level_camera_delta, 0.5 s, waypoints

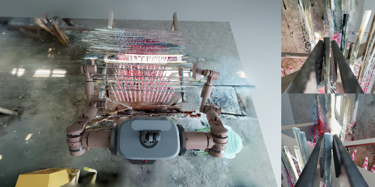R 534 1220 733, 1 82 57, 1 57 -82, 10. L -429 1187 741, -5 82 57, 7 -57 82, 10. Camera 1908, 2 93 36, 100 -2 0

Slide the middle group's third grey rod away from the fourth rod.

R506500487501500500490 L507501487501500499490
